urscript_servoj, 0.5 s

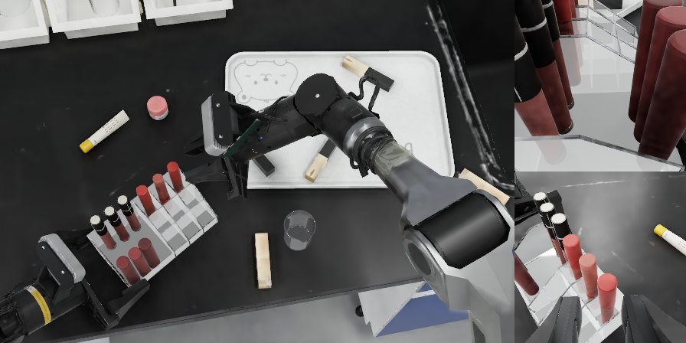R joints 20 126 -93 65 58 -99, 404 29 131, 4 81 -58, 100 -4 1, 24. L joints 10 118 -28 73 -63 -9, 312 167 27, 47 -78 -41, -85 -52 1, 93. Camera 0 8 968, 41 -7 -91, -17 -99 0
servoj([0.3538, 2.1944, -1.6224, 1.1290, 1.0194, -1.7364]) # right
rq_move(192) # right
servoj([0.1757, 2.0666, -0.4967, 1.2662, -1.0947, -0.1532]) # left
rq_move(13) # left

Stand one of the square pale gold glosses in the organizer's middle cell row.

servoj([0.4914, 1.9679, -1.4549, 0.5829, 0.9066, -1.7444]) # right
rq_move(162) # right
rq_move(40) # left
